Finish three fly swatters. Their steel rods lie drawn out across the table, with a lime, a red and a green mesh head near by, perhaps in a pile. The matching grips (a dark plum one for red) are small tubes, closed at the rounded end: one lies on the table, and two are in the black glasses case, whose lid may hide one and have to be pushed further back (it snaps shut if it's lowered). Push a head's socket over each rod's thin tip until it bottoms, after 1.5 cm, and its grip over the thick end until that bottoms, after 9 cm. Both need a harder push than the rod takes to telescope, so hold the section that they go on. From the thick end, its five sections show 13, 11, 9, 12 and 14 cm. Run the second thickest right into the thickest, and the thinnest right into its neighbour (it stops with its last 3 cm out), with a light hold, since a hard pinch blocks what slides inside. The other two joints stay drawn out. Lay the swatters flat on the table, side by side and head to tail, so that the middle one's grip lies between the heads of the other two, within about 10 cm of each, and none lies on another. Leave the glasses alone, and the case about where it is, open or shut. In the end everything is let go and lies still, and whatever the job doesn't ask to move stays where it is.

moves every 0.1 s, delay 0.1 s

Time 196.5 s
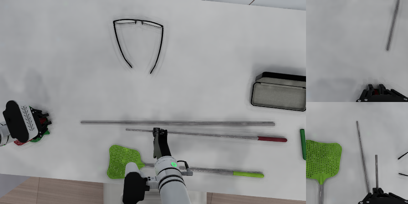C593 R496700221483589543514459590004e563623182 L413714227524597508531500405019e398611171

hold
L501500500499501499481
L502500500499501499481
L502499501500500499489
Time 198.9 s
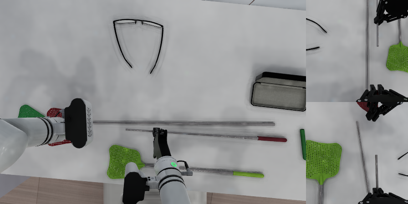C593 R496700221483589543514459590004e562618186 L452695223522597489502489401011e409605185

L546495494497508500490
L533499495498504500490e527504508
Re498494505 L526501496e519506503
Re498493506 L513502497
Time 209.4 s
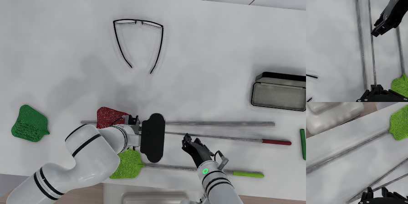C593 R522699215484593532412471538028e582596192 L484697221516598494491496400008e430608192

R514500502502464487500e507490499 L500500499505500499493
R516503500502466488500 L500500499505500499493
R515502500502465488500 L500500500504501499493
R514501502502463488500 L500500500504501499493
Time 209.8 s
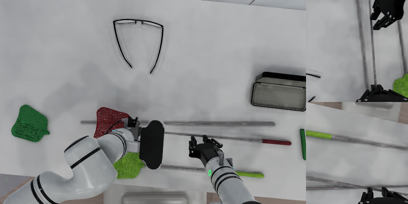C593 R527699215485595527402489484028e583589193 L484697221517598500491502400008e427610190

R513500502502463489500e504491499 L500500499504500500493
R514501501502465490500e508496496 L500500499504500500493
R515502499501466490500 L501500500505501499493
R516503499501464490500 L501500499505501499493
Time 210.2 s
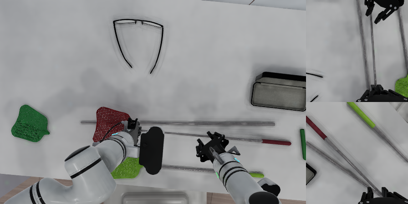C593 R532700215486596523426505433028e583584194 L484697221517598506490508401008e424611189

R514501500502463491500e508498496 L501500499504501499493
R514503499501467492500 L501500499504501499493
R513505499500470493500 L500500499504500499493
R509507501501480495500e505507496 L500499499504500499493
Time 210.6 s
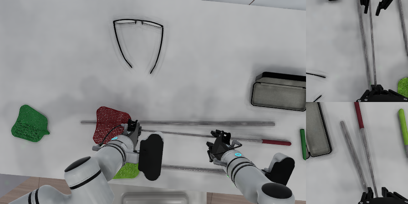C593 R536701215487597518473514405028e585583193 L484698221518598511489513402008e422612187

R505510502500490498500e505514495 L501499499505500499493
R503514499499496499500 L501500499505501499493
R500514499 L501500498504501499493
R498511499 L501499499504500498493
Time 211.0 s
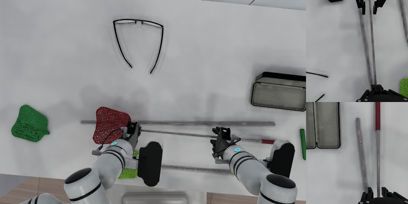C593 R538704216487598517488515402028e586586192 L484698221518597517488520403008e420613186

R500508499e507519492 L502499499504501498493
R501504499e508516491 L501499498
R504504496 L501499498
R503502498 L502499499
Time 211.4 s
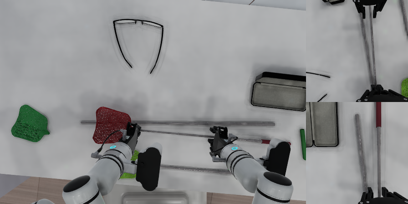C593 R537707216487598517488515402028e588591190 L484698221520596521487524404008e418614184

L502499499
L502500498
L502500499
L501500499
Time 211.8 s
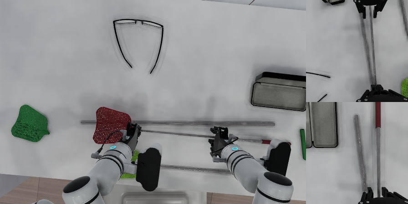C593 R538707216487598517488515402028e588592190 L484697221520596521487524404008e418614184

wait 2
R500500498500501500494
R499500496500501500494
R499500496500501500488
R499500498500500500488e504508495
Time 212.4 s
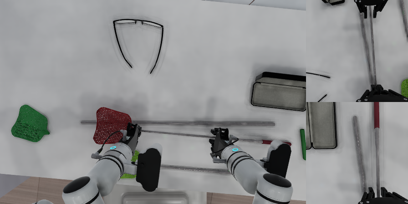C593 R538707215488598517486515402021e588592190 L484697221520596521488524404008e418614184

R499500499500500500489e504507495
R500501497499500500492
R500500499499500500494
R499500499500500500495
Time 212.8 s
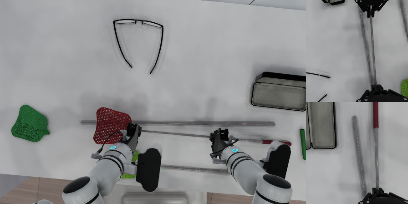C593 R538707215488598517486515402006e589594189 L484697221520596521488524404008e418614184

R499500501500500500495
hold
R500500500500500500504
R499499500500500500507
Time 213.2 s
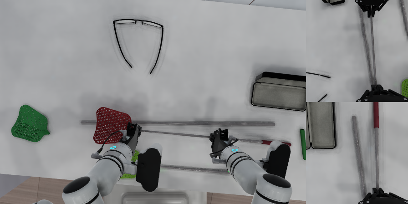C593 R538707215488598516486515402005e589594189 L484697221520596522487524404008e418614184

hold
R495497501e503510494
R491496502e502513494
R485498500
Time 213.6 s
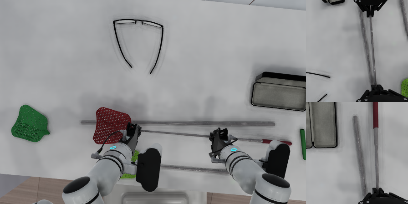C593 R537706216488598517487515402006e589595188 L484697221520596521487524404008e418614184

R480498501
R476496504
R474496505e486510505
R474496505e485511504
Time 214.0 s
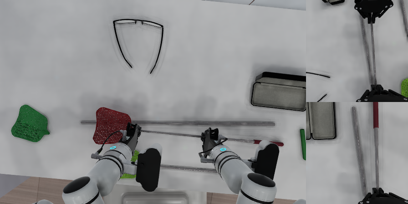C593 R530705216489598516486515402006e584599190 L484697221520596521487524404008e418614184

R474497504
R475497504
R474497504
R483498502
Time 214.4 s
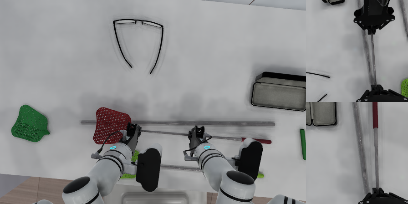C593 R521704217489598516486515402006e578602192 L484697221520596521487524404008e418614184

R485498502
R486498502
R484497502
R490498501
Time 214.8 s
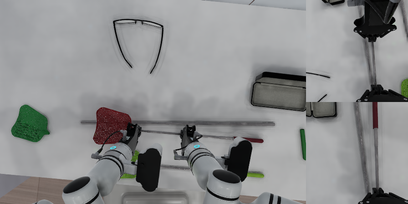C593 R515704218489598516486515402006e573602193 L484697221520596521487524404008e418614184

R491498501
R491498502
R490498502
R493498501
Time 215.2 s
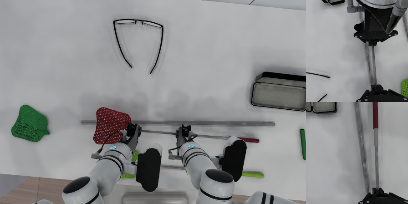C593 R512703218489598516487515402006e570602194 L484697221520596521487524404008e418614184

R493498501
R492498502
R493499502
R493498501
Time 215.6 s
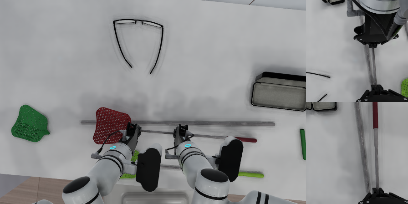C593 R511703218489598516486515402006e569602194 L484697221520596521488524404008e418614184

R494498501
R494498501
R494498501
R494498501
R495498501
R495498501
R495498501
R495498501
R495498501501500502490 L501500500500500500533
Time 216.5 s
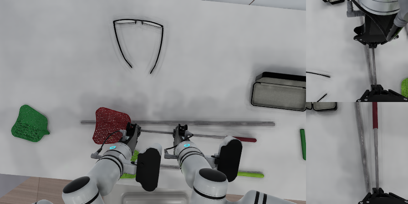C593 R511703218489598516486515402006e568602195 L483698221520596521488524404008e418614184

R495498501 L501500500500500500533
L500500500500500500526
R505502500 L498500500500499501507
R504502500 L498500501
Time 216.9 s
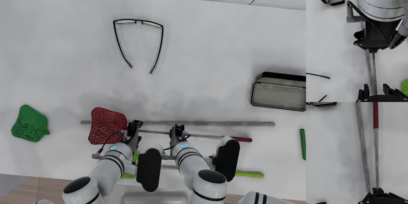C593 R508702218487598517486515402005e568602195 L484697221520596521488524404039e418614184

R503501500
R502500500
hold
hold
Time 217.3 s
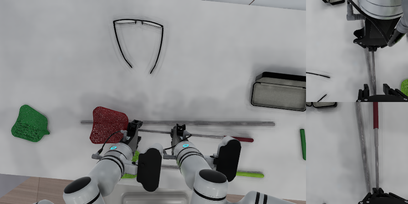C593 R509703219487598517486515402005e568602195 L484697221520596521488524404039e418614184

L499496500
L500491500
L496481499
L491474499499500500500
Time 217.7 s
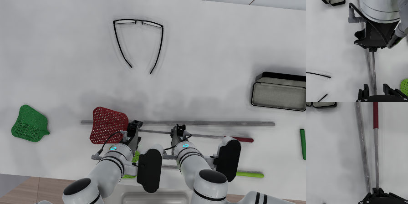C593 R509703219487598517486515402005e568602195 L484695221520596521488524404039e417613184

R500496500 L475473498497498500500
R500492500499502500495 L462475496495497500500
R500481500499504501495 L449478494493496500500
R499472500499505501495 L445479493492496500500
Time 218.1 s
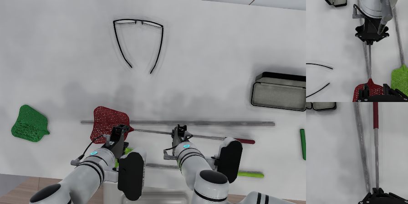C593 R510700218488598516484514402005e569601195 L474684219521596516490519402039e409607184

R501472501499508501495 L442479493491495501500
R500475500499510501495 L443479492491495501500e467482480
R501485498498513502495 L445479493492495500500e471484479
R501493499497516502495 L447481491492495500500
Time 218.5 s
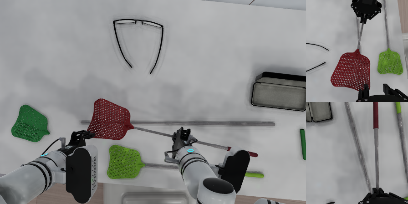C593 R510691218488598516471512405005e571596196 L453675215521598506494507400039e395599177

R502498498496517502495 L462486494495496501500
R501499497497518503495 L475491496496497501500
R501500496497518503495 L489496497
R501500496497517502495 L494499499
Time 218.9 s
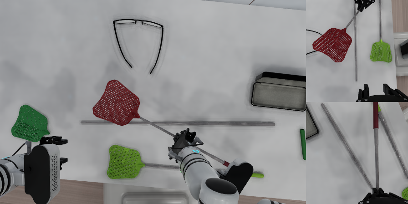C593 R511689217489598515447507416005e571597196 L440670212521598500499500400039e389594172

R500499497497518502495
R500499497497518502495
R501499497497518502495
R501500497497518502495e501510496
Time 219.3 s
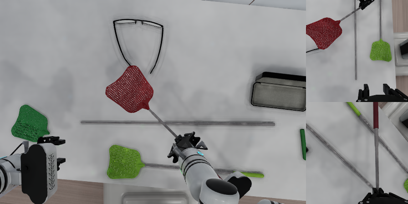C593 R512689216491599513426502433005e571599195 L439670212521598500499500400039e389594172

R501500497497518502495e501511496
R501500496497518502495
R501500497497518502495
R500500497497518502495
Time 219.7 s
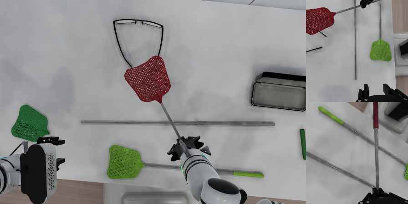C593 R513689215492599512410498456005e572602194 L439670212521598500499500400039e389594172

R500500497497518502495
R501499497498518502495
R501499497498518502495
R501500497497517502495
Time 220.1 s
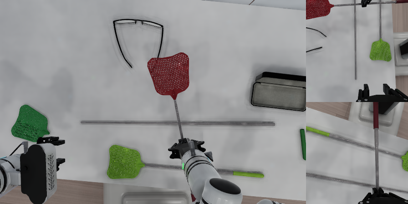C593 R514689214492599510402494482005e572603193 L439670212521598500499500400039e389594172

R501500497497518501495
R501500497497519501495
R500500497498518502495
R501500497498518501496
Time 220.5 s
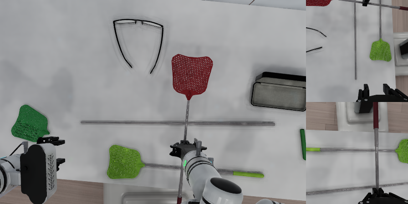C593 R515689214493599509401492510005e572605192 L439670212521598500499500400039e389594172

R500500496497518501495
R499501497498518501496
R501501497498518501495
R501501496498518501496
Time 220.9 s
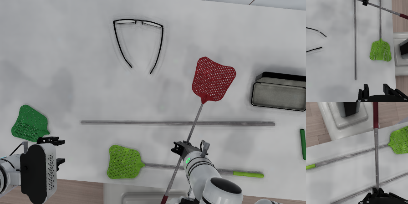C593 R516689213495600507407492537005e571607191 L439670212521598500499500400039e389594172

R501501497498518501495
R500501497498517501495
R500501497498518501495
R501501496498518501495e497511495
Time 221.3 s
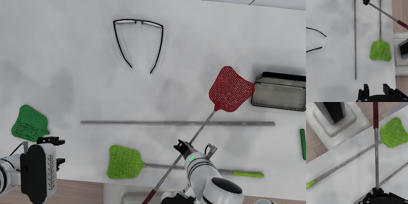C593 R517689212496600506421493561005e571609190 L439670212521598500499500400039e389594172

R501501497498518501495
R500501496497519501495
R500501496498518501496
R501501497498518500495
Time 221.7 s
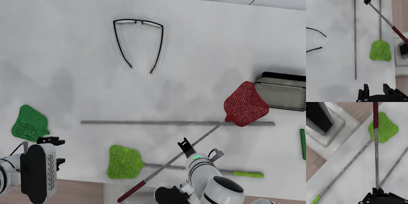C593 R518689211496600504441494580005e570613189 L439670212521598500499500400039e389594172

R500501497498518500495
R500501497498518500495
R501507496498518500495
R501513497498519500495
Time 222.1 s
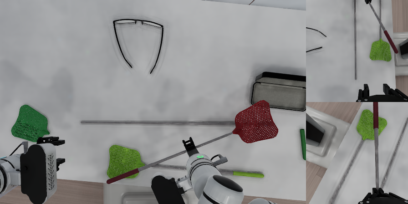C593 R520690210498600503465497593005e569615187 L439670212521598500499500400039e389594172

R500522497498519501495
R499528497499518501495
R500530495499517500495
R499530495498517500495
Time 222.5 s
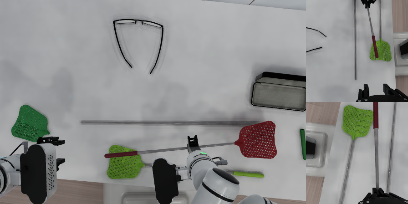C593 R521699209499600502492498600005e568620184 L439670212521598500499500400039e389594172

R499522497499512500495
R499514498499507500496
R498506498499503501495
R498502499
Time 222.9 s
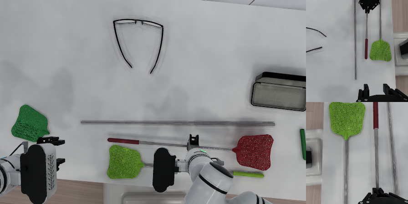C593 R521707208500600500507500600005e566624181 L439670212521598500499500400039e389594172

R497500500
R497500500
R497500500
R497500500
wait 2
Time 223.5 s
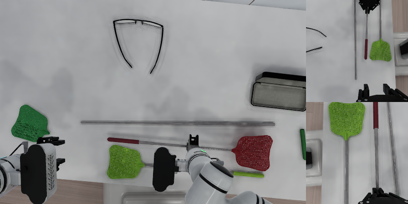C593 R521707208499600500508500600005e566624180 L439670212521598500499500400039e389594172

hold
R500501500
R500503500
R500509500
R500513499
R501513499
R501511499
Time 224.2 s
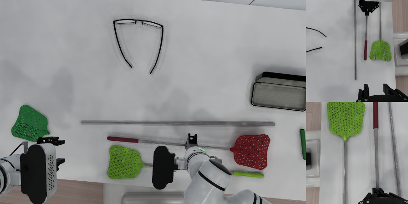C593 R520711208499600500508500600005e566625180 L439670212521598500499500400039e389594172

R501509499e502497502
R501507499e502496504
R502504502
R502503501
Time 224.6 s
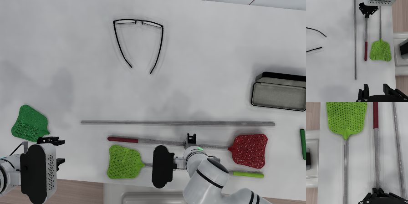C593 R520714208499600500507500600005e566624180 L439670212521598500499500400039e389594172

R502502500
R501502500
R501502500
hold
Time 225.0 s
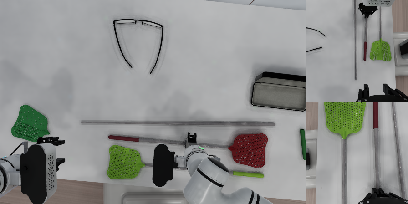C593 R521715208499600500508500600005e566624180 L439670212521598500499500400039e389594172

hold
hold
R501500499500500499514
R501500499500500499512
